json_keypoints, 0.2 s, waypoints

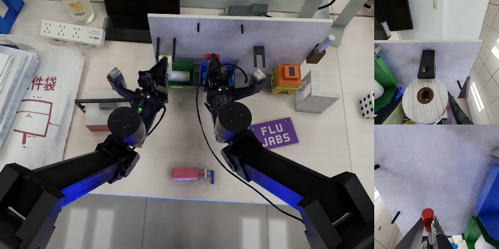R 520 -33 162, 98 20 0, 0 0 -100, 13. L 495 76 162, 95 -31 0, 0 0 100, 48. Camera 162 13 759, 31 1 -95, 5 -100 1
{"right": {"points": [402.7, -56.5, 162.6, 520.4, -32.5, 179.0, 520.3, -32.5, 145.6]}, "left": {"points": [380.5, 113.7, 162.3, 494.4, 76.2, 196.3, 494.6, 76.5, 128.5]}}

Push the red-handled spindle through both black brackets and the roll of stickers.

{"right": {"points": [402.6, -56.3, 162.6, 520.2, -32.2, 172.3, 520.2, -32.3, 152.3]}, "left": {"points": [388.5, 114.3, 162.8, 502.4, 76.5, 190.4, 502.4, 76.9, 134.7]}}
